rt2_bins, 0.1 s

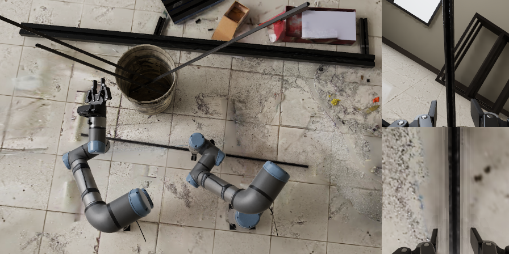R 354 -83 23, -1 0 -100, -99 15 1, 44. L 599 360 481, 100 0 -1, 0 -84 54, 44. Camera -4 -3 2386, 20 -2 -98, -1 -100 2

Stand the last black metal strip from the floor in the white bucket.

0 128 128 128 128 128 128 126 126 128 128 128 128 128 127
